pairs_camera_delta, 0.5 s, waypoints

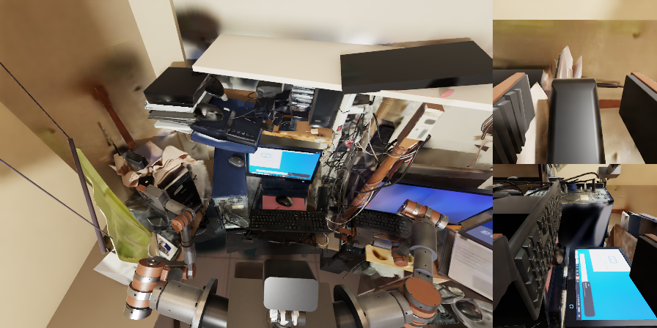R 498 372 1120, -96 -20 18, -1 -64 -77, 66. L -511 132 1028, -89 -34 29, -1 -63 -78, 50. Camera 1183, -2 -64 -77

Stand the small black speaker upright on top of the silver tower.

R: position x=+0 y=+0 z=+0 grip=+1 | L: position x=-14 y=-6 z=+6 rotation rx=-0.5 ry=+0.6 rz=+0.1 grip=-2
